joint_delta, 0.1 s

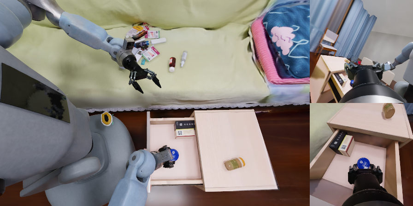R joints -57 49 -20 107 77 -22 59, 379 -184 255, 49 -4 -87, -8 -100 0, 65. L joints 41 -23 25 -102 -78 -11 50, 369 70 573, 23 -97 4, -88 -19 43, 94. Camera 276 -199 1082, 14 38 -91, 93 -37 -1

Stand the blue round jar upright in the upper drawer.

R499500499498494505497530 L500500500500500500500501
